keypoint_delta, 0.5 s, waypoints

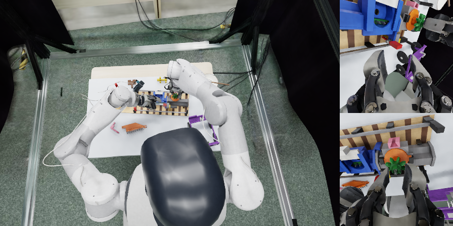R 36 1120 512, -3 100 -1, 98 2 -19, 23. L -64 1112 457, 73 67 17, 63 -74 24, 42. Camera 1235, 0 94 34, 100 0 0

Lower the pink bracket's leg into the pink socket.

R692442417441458592448484606 L420498438411591493424531468
